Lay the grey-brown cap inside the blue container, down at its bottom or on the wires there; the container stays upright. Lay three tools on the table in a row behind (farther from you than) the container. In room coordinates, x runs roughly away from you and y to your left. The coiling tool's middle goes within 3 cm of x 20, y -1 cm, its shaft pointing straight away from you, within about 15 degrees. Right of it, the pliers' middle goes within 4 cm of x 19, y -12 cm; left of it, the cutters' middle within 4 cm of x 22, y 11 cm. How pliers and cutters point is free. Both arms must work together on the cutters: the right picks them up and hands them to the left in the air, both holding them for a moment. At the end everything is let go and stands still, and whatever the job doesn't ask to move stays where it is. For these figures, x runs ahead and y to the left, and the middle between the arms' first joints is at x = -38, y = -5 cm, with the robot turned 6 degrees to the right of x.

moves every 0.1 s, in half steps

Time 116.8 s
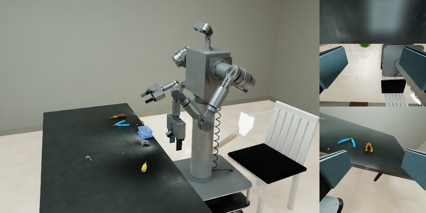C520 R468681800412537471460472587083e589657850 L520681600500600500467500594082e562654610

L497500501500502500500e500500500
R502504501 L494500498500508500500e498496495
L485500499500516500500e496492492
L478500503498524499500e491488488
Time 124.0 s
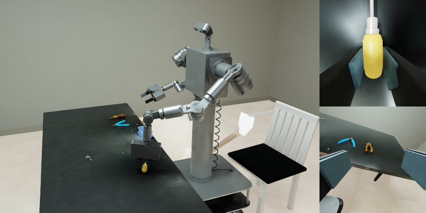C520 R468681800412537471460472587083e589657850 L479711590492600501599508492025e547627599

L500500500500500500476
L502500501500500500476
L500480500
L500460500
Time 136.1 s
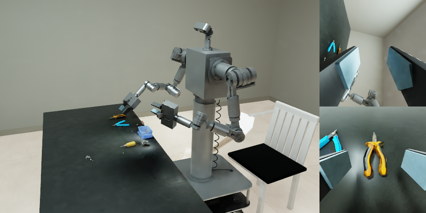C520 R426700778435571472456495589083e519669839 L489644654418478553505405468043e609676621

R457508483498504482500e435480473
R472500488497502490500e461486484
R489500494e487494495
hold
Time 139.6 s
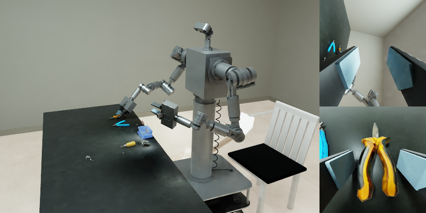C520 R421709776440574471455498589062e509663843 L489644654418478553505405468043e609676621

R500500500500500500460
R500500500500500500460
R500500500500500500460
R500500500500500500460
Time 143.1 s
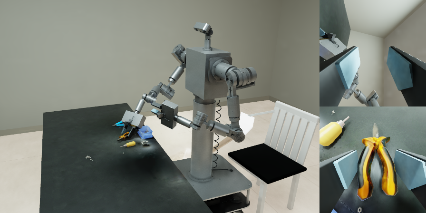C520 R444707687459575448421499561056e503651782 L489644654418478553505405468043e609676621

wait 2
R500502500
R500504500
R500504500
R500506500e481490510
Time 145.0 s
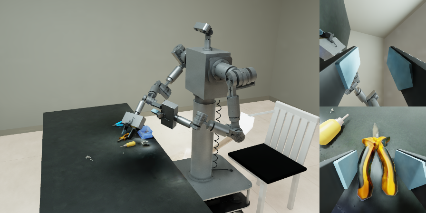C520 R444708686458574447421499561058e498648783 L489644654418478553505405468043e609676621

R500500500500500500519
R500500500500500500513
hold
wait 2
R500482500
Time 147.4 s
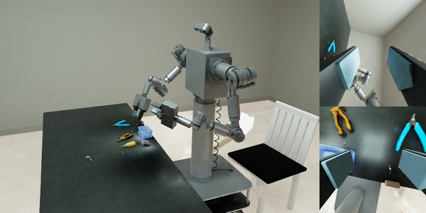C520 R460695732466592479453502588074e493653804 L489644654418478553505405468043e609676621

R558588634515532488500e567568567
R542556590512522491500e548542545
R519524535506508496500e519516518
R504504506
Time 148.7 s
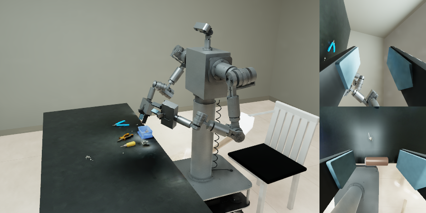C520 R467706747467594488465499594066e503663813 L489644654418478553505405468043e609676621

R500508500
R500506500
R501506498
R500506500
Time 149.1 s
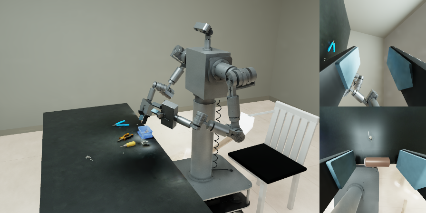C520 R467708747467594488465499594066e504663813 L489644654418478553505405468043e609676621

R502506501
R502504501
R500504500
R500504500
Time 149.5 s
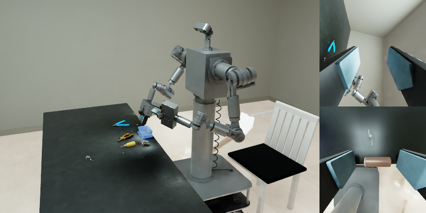C520 R468709747467594488465499594066e504663814 L489644654418478553505405468043e609676621

R500506500
R500506500
R500504500
R500504500
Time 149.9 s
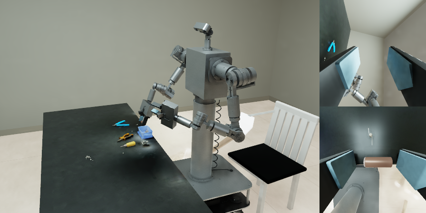C520 R468710747468594488465499594066e504664814 L489644654418478553505405468043e609676621

R500506500
R499504502
hold
hold
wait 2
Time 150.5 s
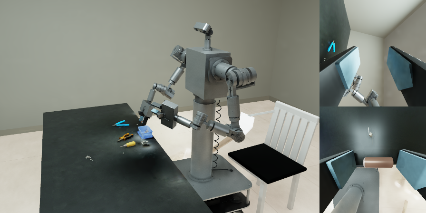C520 R468710747467594488465499594066e504664814 L489644654418478553505405468043e609676621

R499500502500500500460
R499500504500500500460
R501498504500500500460
R503502503501500498461
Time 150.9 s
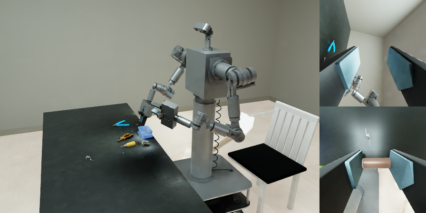C520 R467710748467594489466499594040e504664815 L489644654418478553505405468043e609676621

R501500503500500500461
R502500501500500500461
hold
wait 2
R499480502
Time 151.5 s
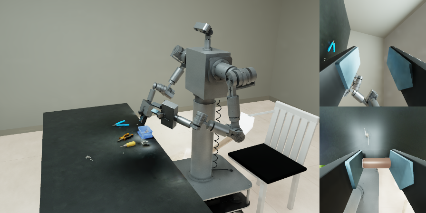C520 R468709749468594489466499594040e504663814 L489644654418478553505405468043e609676621

R500460500
R503446456494500500490
R509442416487498500490
R511440404487498500490
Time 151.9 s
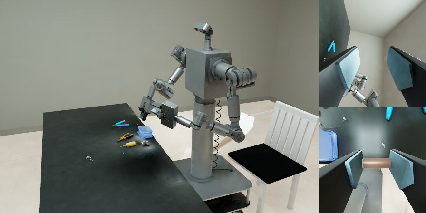C520 R469699738468593484465504594040e502660805 L489644654418478553505405468043e609676621

R512440407487498500490
R511438404485498501490
R511440404487500500490
R508464443494500500490
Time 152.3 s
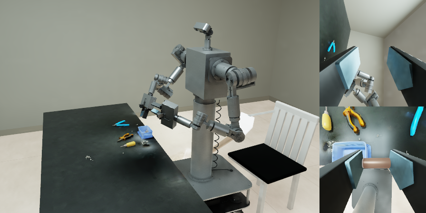C520 R471687719468592476464512593040e500655791 L489644654418478553505405468043e609676621

R502488484e489488494
Re489494507
hold
hold
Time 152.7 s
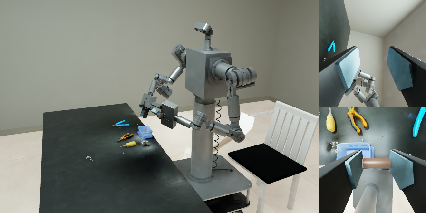C520 R472687718468592476464512593040e499653790 L489644654418478553505405468043e609676621

hold
R503504486e498496495
R511518451498498499490e495484479
R516530419496498501490e492472463
R513536411495500502490e493464455
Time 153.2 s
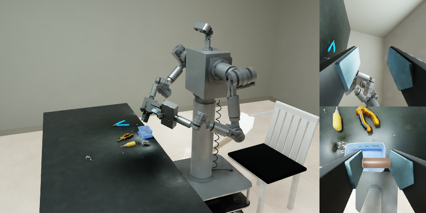C520 R474691706468591473464515592040e498649785 L489644654418478553505405468043e609676621

R505532425497502503490e496466458
R500520453e497476471
R498506482e500490489
hold
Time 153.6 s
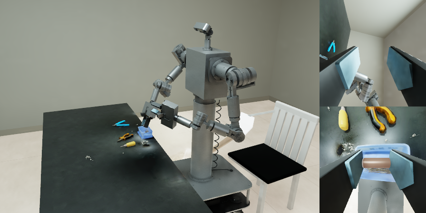C520 R474695698467590472464515592040e498645780 L489644654418478553505405468043e609676621

hold
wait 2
R500508500
R500516500498502499490
R500516500
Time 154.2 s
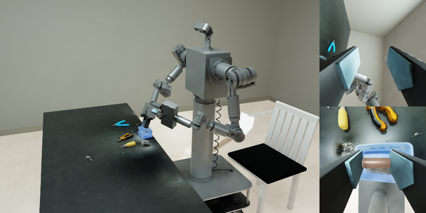C520 R475696697468590472465516592040e498645780 L489644654418478553505405468043e609676621

R500514500
R500512500e487492506
R499512502e485490507
R495508502
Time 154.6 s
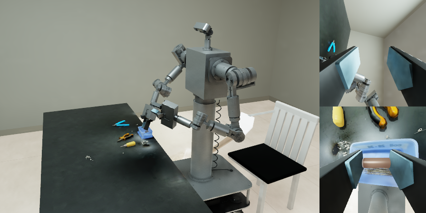C520 R474699697468590472465516592040e497645781 L489644654418478553505405468043e609676621

R498508499
R498510499
R499510502
R499508502
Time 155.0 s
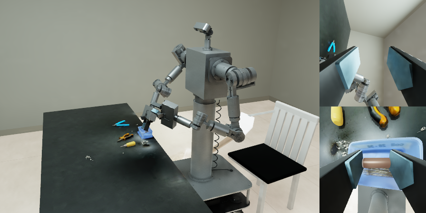C520 R474701697468590472465516592040e497645781 L489644654418478553505405468043e609676621

R500506500e488492504
R500506500e488490504
R496502501
R499504502
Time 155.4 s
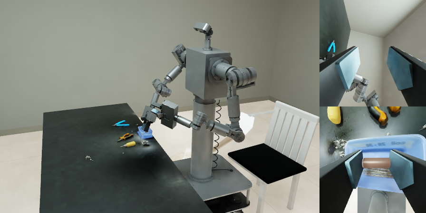C520 R474702697468590472465516592040e496644781 L489644654418478553505405468043e609676621

R500504500
R500506500
R500506500
R500506500
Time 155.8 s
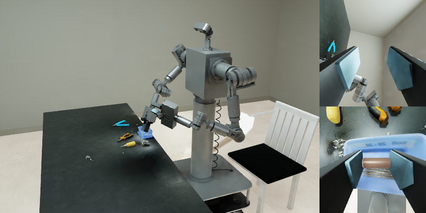C520 R474703697468590472465516592040e496644781 L489644654418478553505405468043e609676621

R500504500e492494504
R500504500e490492503
R497504501
R499506502
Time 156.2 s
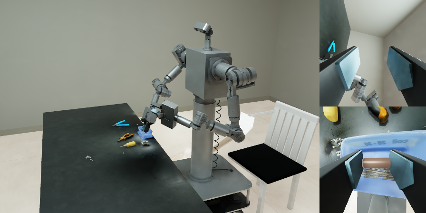C520 R474704697468590472465516592040e495644781 L489644654418478553505405468043e609676621

R499504502
hold
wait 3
R500500500500500500514
R500500500500500500513
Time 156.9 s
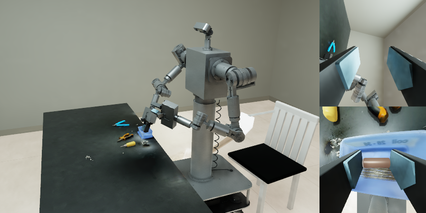C520 R474704697467590472465516592048e495644782 L489644654418478553505405468043e609676621

R500500500500500500509
hold
hold
hold
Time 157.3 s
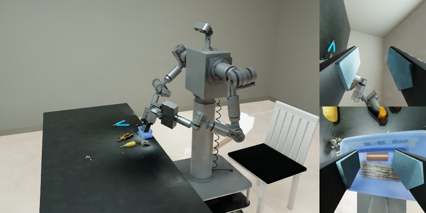C520 R474704697467590472465516592052e495643782 L489644654418478553505405468043e609676621

R500482500
R500464500
R499448497
R499440497
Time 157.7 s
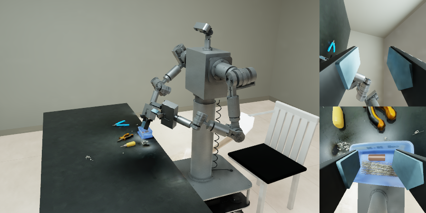C520 R474697698467590473465516593052e493641781 L489644654418478553505405468043e609676621

R486442510504514508500
R474448520508526513500
R486472510506516508500
R497492501
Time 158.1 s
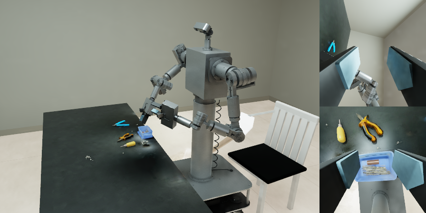C520 R471688700459589480476511596052e492637778 L489644654418478553505405468043e609676621

hold
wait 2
R444516527499508502500e494514521
R324558611506526508500e487548572
R255600714519538513500e491568609
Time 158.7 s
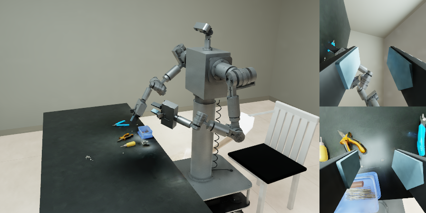C520 R446696716453587488487507599052e491642785 L489644654418478553505405468043e609676621

R358572653515524505500e497542569
R432544601512514502500e501522539
R458524559508506503500e501512522
R487512525
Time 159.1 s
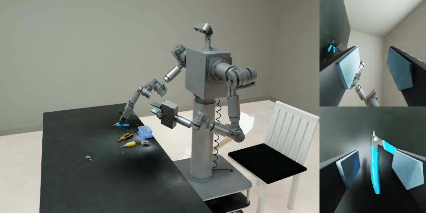C520 R430705737450587500497498600052e491648796 L489644654418478553505405468043e609676621

hold
hold
hold
hold
R502502501500500500481
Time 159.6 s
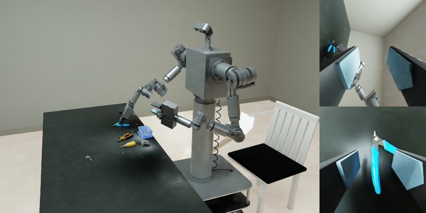C520 R430705737450587500497498600047e491648796 L489644654418478553505405468043e609676621

R502506501500500500481
R500506500500500500492
R502506501
R502506501
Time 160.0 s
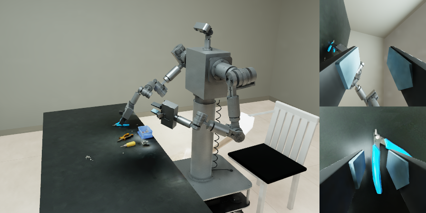C520 R430706737450587499497499600034e491648796 L489644654418478553505405468043e609676621

R501506498
R501506498
R502506501
R502506501
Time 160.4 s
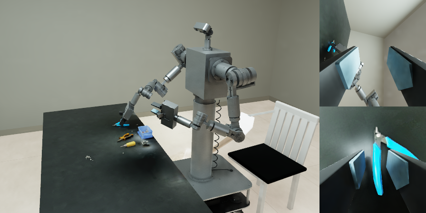C520 R430707736450587499496499600034e492649796 L489644654418478553505405468043e609676621

R500506500
R499504502
hold
R502504501
R500506500
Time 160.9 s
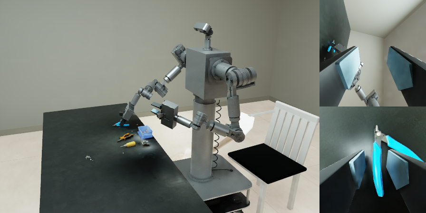C520 R430708736450587499496499600034e492649796 L489644654418478553505405468043e609676621

R500506500e494494504
R502506501e494494504
hold
hold
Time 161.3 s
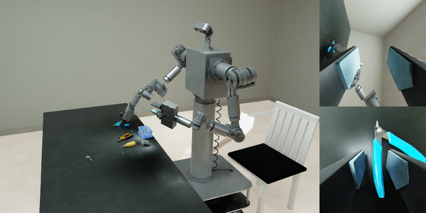C520 R431709736450587500496498600034e491648796 L489644654418478553505405468043e609676621

hold
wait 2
R500500500500500500466
R498500499500500500466
R500500500500500500481
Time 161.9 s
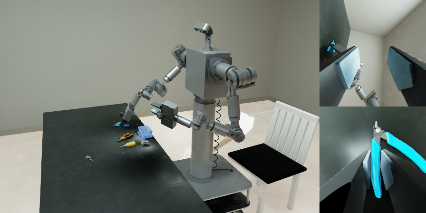C520 R431709736450587499497499600015e491648796 L489644654418478553505405468043e609676621

R500500500500498500486
R500500500500500500486
R499500502500500500486
R500480500
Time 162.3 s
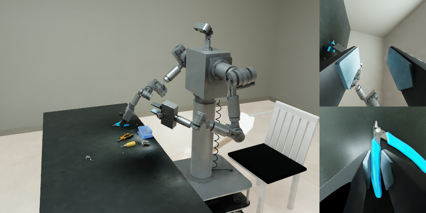C520 R431709736451587499496499600015e491648796 L489644654418478553505405468043e609676621

R500460500
R499472497
R498492499
hold
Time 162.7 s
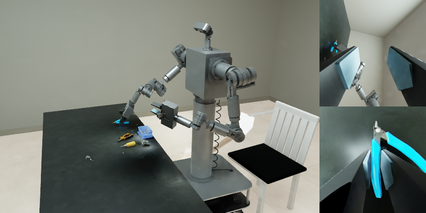C520 R430704736450587499496499600015e490647796 L489644654418478553505405468043e609676621

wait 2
R515490459485498495490e501498492
R559454353445494482490e506498479
R612384247401490467490e513496464
R651296210378488454490e517494453
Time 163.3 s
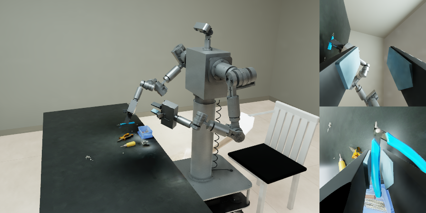C520 R448687699468581452496550587015e491647792 L489644654418478553505405468043e609676621

R592358338429494472490e511496470
R591334377434492470490e512496472
R614270365412488456490e516498467
R587308410433490467490e514498473
